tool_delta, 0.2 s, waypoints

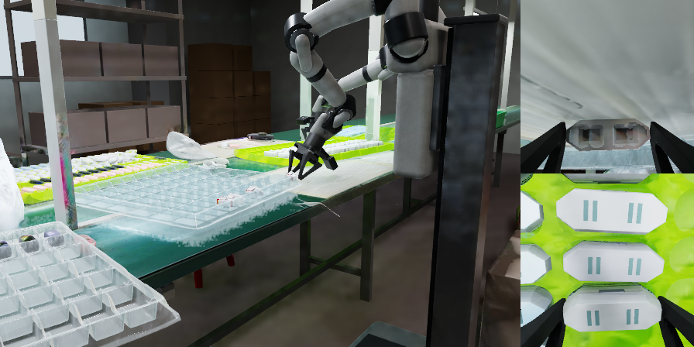R 222 271 1898, -14 98 -12, -66 0 75, 66. L 108 288 1383, -51 83 -23, 41 0 -91, 63. Camera 304, 0 20 98, 100 1 0

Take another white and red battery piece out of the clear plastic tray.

R500499503500500500513 L500501503501499501459
